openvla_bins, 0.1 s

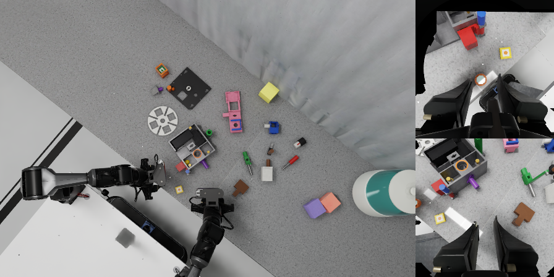R 19 204 1403, 3 -40 91, 100 0 -3, 24. L -184 151 1448, 40 11 91, 14 97 -19, 44. Camera 1503, 1 -16 -99

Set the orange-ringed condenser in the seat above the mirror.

128 128 128 127 128 128 60 128 127 128 128 128 128 113
